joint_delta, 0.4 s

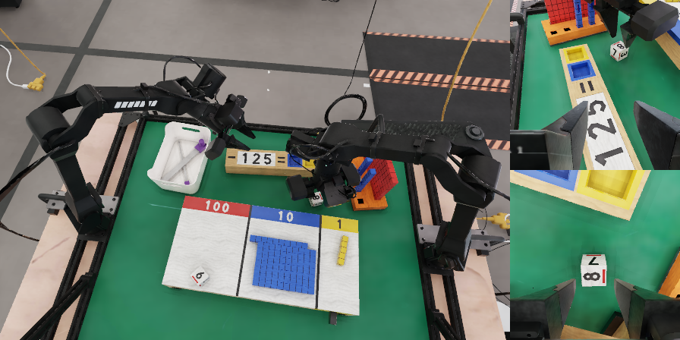R joints -24 114 82 -64 -5 -135, 134 -140 51, -11 -5 -99, 34 -94 1, 44. L joints 47 106 71 -17 47 45, 231 66 136, -22 -82 -54, -97 26 0, 36. Camera -198 21 824, 45 3 -89, 9 -100 2

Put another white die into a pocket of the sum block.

R500508495512498498501
